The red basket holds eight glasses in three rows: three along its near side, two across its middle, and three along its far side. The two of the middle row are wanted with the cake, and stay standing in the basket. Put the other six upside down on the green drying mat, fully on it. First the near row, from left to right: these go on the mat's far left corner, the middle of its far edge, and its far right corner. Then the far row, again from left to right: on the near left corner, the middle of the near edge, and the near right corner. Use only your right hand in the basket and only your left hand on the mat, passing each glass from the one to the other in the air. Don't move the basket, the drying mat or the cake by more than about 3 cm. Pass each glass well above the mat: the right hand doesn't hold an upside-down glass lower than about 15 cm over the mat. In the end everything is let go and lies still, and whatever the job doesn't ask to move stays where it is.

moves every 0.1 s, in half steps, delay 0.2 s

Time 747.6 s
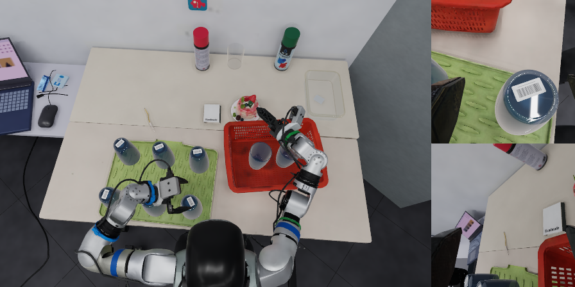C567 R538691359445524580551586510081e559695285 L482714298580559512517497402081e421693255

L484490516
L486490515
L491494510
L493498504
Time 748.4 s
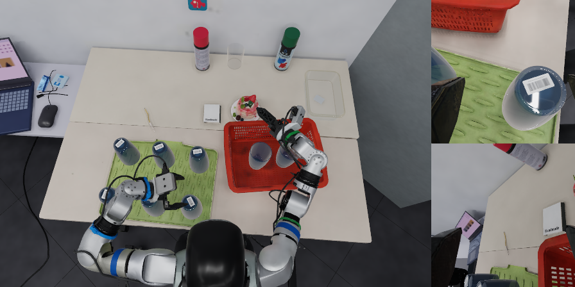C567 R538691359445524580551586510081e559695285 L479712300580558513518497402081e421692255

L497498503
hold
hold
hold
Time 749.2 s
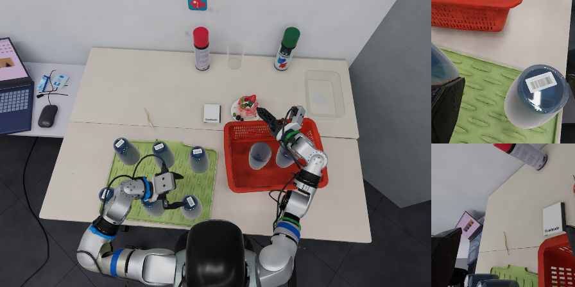C567 R538691359445524580551586510081e559695285 L479712301580558514519498402081e421692255

hold
hold
hold
hold
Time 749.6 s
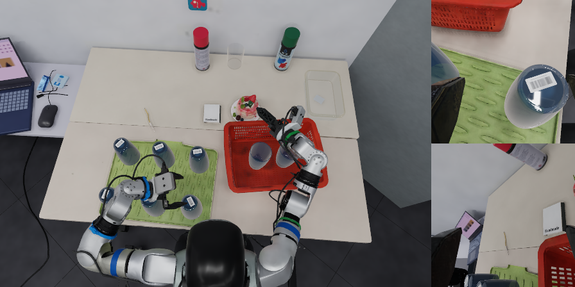C567 R538691359445524580551586510081e559695285 L479712301580558514519498402081e421692255

hold
hold
hold
hold
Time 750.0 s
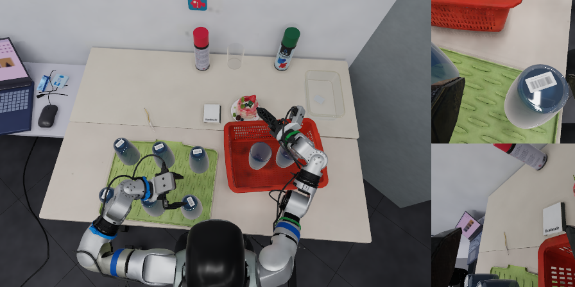C567 R538691359445524580551586510081e559695285 L479712301580558514519498402081e421692255

done
